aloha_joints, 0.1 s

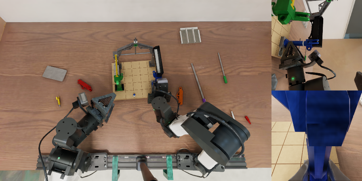R joints 44 107 23 62 35 14, 349 -71 64, 95 7 -31, 7 -100 -1, 19. L joints -17 21 12 -3 26 -82, 223 118 204, 74 -65 -18, 10 -15 98, 92. Camera 62 32 784, 33 -1 -94, 0 -100 0
[-0.305, 0.358, 0.214, -0.051, 0.455, -1.437, 1.00, 0.777, 1.875, 0.397, 1.082, 0.616, 0.245, 0.21]

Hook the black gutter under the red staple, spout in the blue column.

[-0.305, 0.358, 0.214, -0.051, 0.455, -1.437, 1.00, 0.794, 1.849, 0.352, 1.090, 0.637, 0.264, 0.00]
